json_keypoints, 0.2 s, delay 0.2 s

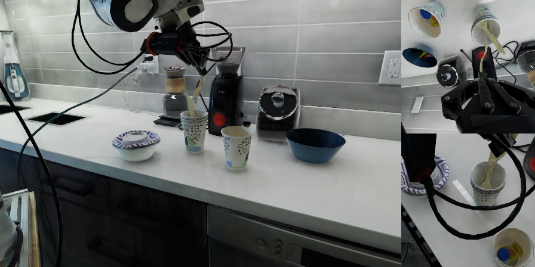R 599 114 270, 60 16 -79, -27 96 0, 3. Camera 158 -575 357, 50 80 -34, 84 -54 -2
{"arm": {"points": [527.7, 94.2, 364.6, 602.2, 102.9, 270.3, 596.2, 124.7, 270.3]}}

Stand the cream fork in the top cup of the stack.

{"arm": {"points": [529.4, 93.8, 347.9, 601.8, 103.9, 252.2, 596.3, 123.3, 252.3]}}
